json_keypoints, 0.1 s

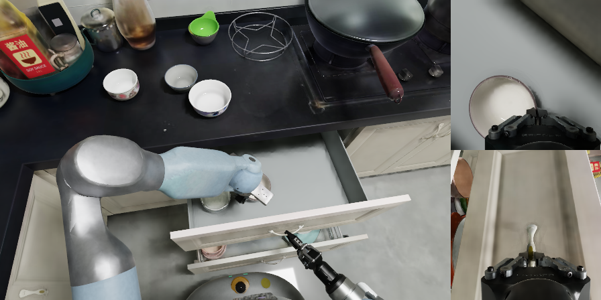R 256 -167 -196, 85 50 -15, 17 0 99, 11. L 417 -71 -257, 11 -13 -99, -64 75 -17, 4. Camera 139 51 625, 48 -7 -87, -14 -99 0
{"right": {"points": [153.7, -227.3, -177.9, 253.6, -167.5, -211.0, 258.9, -167.5, -180.1]}, "left": {"points": [403.9, -55.3, -138.4, 408.9, -61.7, -258.7, 424.4, -79.9, -254.7]}}

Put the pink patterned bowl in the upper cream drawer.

{"right": {"points": [153.8, -227.2, -177.9, 254.7, -167.5, -205.4, 258.1, -167.5, -185.7]}, "left": {"points": [403.9, -55.7, -138.2, 399.9, -51.7, -260.8, 433.2, -90.8, -252.1]}}
